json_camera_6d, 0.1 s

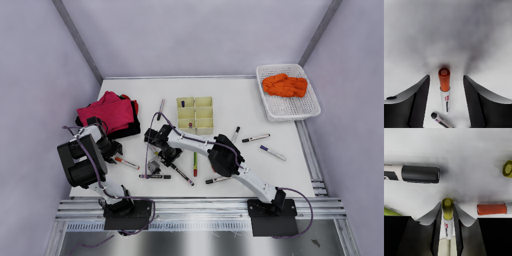R -76 132 1031, 2 51 86, -77 -54 34, 14. L -364 143 1026, -7 47 88, 40 -79 46, 47. Camera 970, -2 -51 -86
{"right": {"position": [-0.076, 0.132, 1.031], "rotation": [-0.636, 0.670, -0.381, -0.771, -0.538, 0.340], "gripper": 0.014}, "left": {"position": [-0.364, 0.143, 1.026], "rotation": [-0.914, -0.384, 0.134, 0.401, -0.793, 0.459], "gripper": 0.047}}

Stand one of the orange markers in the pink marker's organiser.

{"right": {"position": [-0.074, 0.117, 1.003], "rotation": [-0.648, 0.654, -0.390, -0.761, -0.560, 0.327], "gripper": 0.000}, "left": {"position": [-0.364, 0.143, 1.026], "rotation": [-0.914, -0.384, 0.134, 0.401, -0.793, 0.458], "gripper": 0.048}}
